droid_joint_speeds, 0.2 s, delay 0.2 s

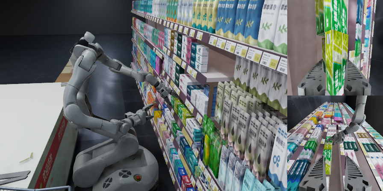R joints -104 -31 -2 -107 -77 30 -24, 278 -71 674, 73 69 0, 0 0 100, 85. L joints 33 49 61 -103 29 46 -36, 547 222 608, 71 -1 -70, -70 2 -71, 91. Camera -47 -1754 1419, 14 93 -34, 99 -15 0

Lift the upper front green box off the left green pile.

[0.00, 0.00, 0.00, 0.00, 0.00, 0.00, 0.00, 0.29, 0.02, 0.04, -0.01, -0.08, 0.00, 0.02, -0.01, 0.37]
